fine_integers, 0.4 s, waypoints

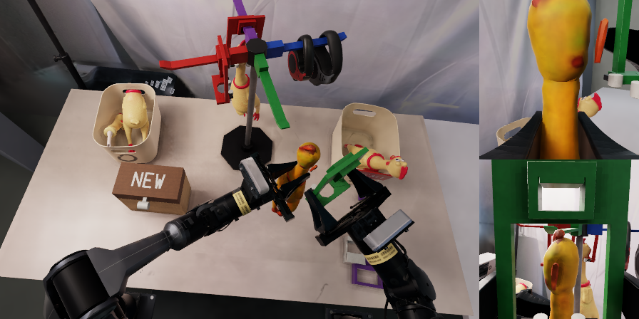R 259 -153 418, 75 63 21, 64 -77 2, 88. L 311 -110 347, 50 -85 17, -86 -51 0, 27. Camera 53 10 902, 44 2 -90, 9 -100 2
25900,-15343,41814,-15917,-5961,-19885,8773,31127,-11043,34733,14315,-8207,16980,2726

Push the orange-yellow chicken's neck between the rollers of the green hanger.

27865,-14114,41674,-15875,-6005,-19901,4630,31129,-11044,34738,14315,-8207,16981,0
